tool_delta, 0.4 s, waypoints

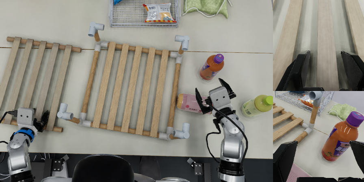R 234 802 238, -25 35 90, 91 -24 35, 76. L -353 931 178, 12 59 80, 99 0 -15, 46. Camera 947, 0 96 26, 100 0 0

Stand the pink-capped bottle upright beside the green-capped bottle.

R442500482555472449505 L500500500500500500501
